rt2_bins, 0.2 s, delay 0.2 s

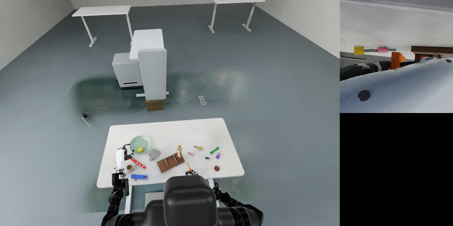R 356 -127 48, 87 -4 -50, -3 99 -11, 10, tips -26 121 183, -32 158 204, -38 125 157, -59 130 148, -79 136 140. L 486 319 237, 70 -70 -15, 63 52 58, 43, tips 9 109 197, 11 186 203, 23 127 151, 45 133 146, 66 138 140. Camera -45 34 1238, 65 -2 -76, -5 -100 -2

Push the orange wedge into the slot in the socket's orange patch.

0 133 134 127 128 128 135 255 128 128 128 128 128 128 128 128 128 128 128 128 128 128 128 128 128 128 128 128 128 140 128 128 128 128 128 128 128 128 128 128 128 128 128 128 128
